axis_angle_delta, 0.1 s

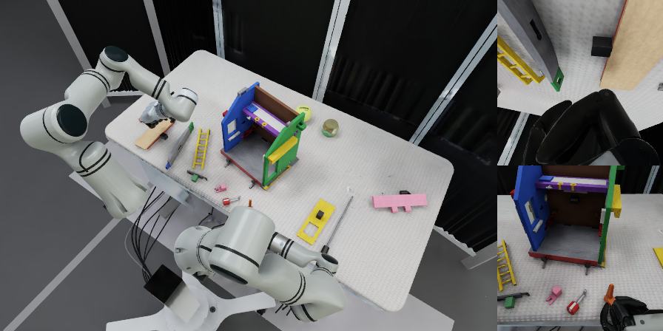R 242 -84 15, 68 36 -63, -50 87 -4, 16, tips -15 99 106, -32 115 132, -29 87 77, -41 86 60, -60 81 54. L 354 355 77, 64 -11 -76, -5 98 -19, 21, tips 16 95 109, 41 113 137, 36 84 80, 48 85 63, 64 81 53. Camera -136 -338 976, 46 31 -83, 57 -82 0

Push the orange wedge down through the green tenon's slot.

right position: 0.3 -0.2 1.5; rotation: -0.41 -0.82 -0.40 1.2; gripper: 0.0; index: 0.0 0.0 0.0; middle: 0.0 0.0 0.0
left position: 0.0 0.0 0.0; gripper: 2.6; thumb: 0.0 0.0 0.0; index: 0.0 0.0 0.0; little: 0.0 0.0 0.0
